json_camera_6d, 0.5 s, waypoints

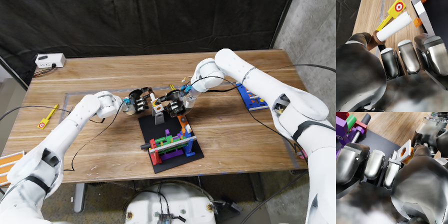R -43 -26 921, -95 25 18, -29 -57 -77, 31, tips -19 -145 239, -18 -188 241, 3 -143 142, 23 -147 143, 40 -148 124. L -83 -97 1021, 83 -46 30, 1 57 82, 18, tips -41 153 230, -41 180 230, -19 151 138, 1 153 133, 18 163 120. Camera 875, 0 -55 -83
{"right": {"position": [-0.043, -0.026, 0.921], "rotation": [0.086, 0.785, -0.614, -0.295, -0.568, -0.768], "gripper": 0.031, "thumb": [-0.019, -0.145, 0.239], "index": [-0.018, -0.188, 0.241], "middle": [0.003, -0.143, 0.142], "ring": [0.023, -0.147, 0.143], "little": [0.040, -0.148, 0.124]}, "left": {"position": [-0.083, -0.097, 1.021], "rotation": [0.554, 0.681, -0.479, 0.014, 0.567, 0.824], "gripper": 0.018, "thumb": [-0.041, 0.153, 0.230], "index": [-0.041, 0.180, 0.230], "middle": [-0.019, 0.151, 0.138], "ring": [0.001, 0.153, 0.133], "little": [0.018, 0.163, 0.120]}}

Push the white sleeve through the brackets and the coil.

{"right": {"position": [-0.043, -0.018, 0.931], "rotation": [0.077, 0.856, -0.511, -0.255, -0.479, -0.840], "gripper": 0.000, "thumb": [-0.019, -0.144, 0.239], "index": [-0.019, -0.188, 0.241], "middle": [0.003, -0.143, 0.142], "ring": [0.023, -0.147, 0.143], "little": [0.040, -0.148, 0.124]}, "left": {"position": [-0.083, -0.097, 1.021], "rotation": [0.554, 0.681, -0.478, 0.013, 0.567, 0.823], "gripper": 0.000, "thumb": [-0.041, 0.152, 0.230], "index": [-0.041, 0.180, 0.230], "middle": [-0.019, 0.151, 0.138], "ring": [0.001, 0.153, 0.133], "little": [0.018, 0.163, 0.120]}}
